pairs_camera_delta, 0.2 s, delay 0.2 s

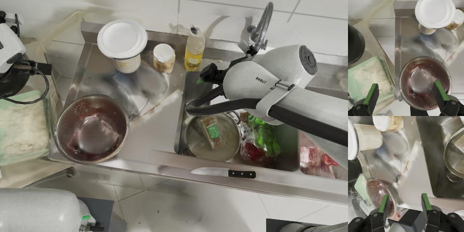R 103 -92 897, -54 8 84, 73 54 42, 58. L -369 -126 744, 3 -12 99, 99 12 -2, 91. Camera 1343, 2 -38 -92

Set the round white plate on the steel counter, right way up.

R: position x=-55 y=-31 z=+34 rotation rx=+2.6 ry=-9.4 rz=+3.7 grip=+1
